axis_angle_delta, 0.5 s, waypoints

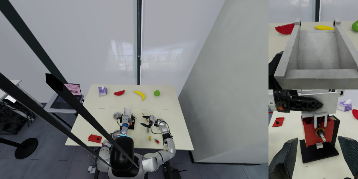R 316 -112 164, 29 95 -11, 96 -29 -1, 60. L 358 20 187, 98 -9 -17, -9 -100 0, 74. Camera -76 -66 1005, 67 3 -74, 1 -100 -3

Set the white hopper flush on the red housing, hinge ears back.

right position: 0.0 0.0 0.0; rotation: 0.08 -0.51 -0.86 0.1; gripper: 6.0
left position: 0.0 -0.1 -0.9; rotation: 0.85 0.00 -0.53 0.4; gripper: 3.4
